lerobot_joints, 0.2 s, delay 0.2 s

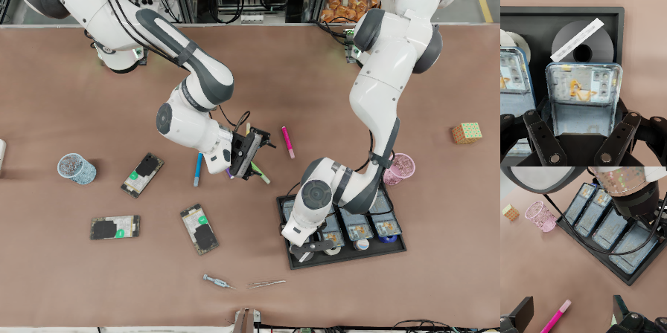R joints 21 36 26 -95 42 154 -47, 536 68 208, 2 70 -72, 80 -44 -41, 85. L joints -24 63 -7 -58 13 127 -42, 723 179 32, 10 1 -99, 16 -99 1, 78. Camera 861 30 1063, -34 -1 -94, -1 100 -1
{"right_j1.pos": 21.5, "right_j2.pos": 35.6, "right_j3.pos": 25.7, "right_j4.pos": -95.3, "right_j5.pos": 41.9, "right_j6.pos": 153.6, "right_j7.pos": -47.0, "right_grip.pos": 100, "left_j1.pos": -23.7, "left_j2.pos": 63.1, "left_j3.pos": -6.7, "left_j4.pos": -57.9, "left_j5.pos": 13.0, "left_j6.pos": 127.0, "left_j7.pos": -41.6, "left_grip.pos": 91}

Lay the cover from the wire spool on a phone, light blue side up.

{"right_j1.pos": 21.4, "right_j2.pos": 35.6, "right_j3.pos": 25.7, "right_j4.pos": -95.3, "right_j5.pos": 41.9, "right_j6.pos": 153.6, "right_j7.pos": -47.0, "right_grip.pos": 100, "left_j1.pos": -23.7, "left_j2.pos": 57.0, "left_j3.pos": -6.9, "left_j4.pos": -60.2, "left_j5.pos": 12.5, "left_j6.pos": 123.2, "left_j7.pos": -41.3, "left_grip.pos": 60}
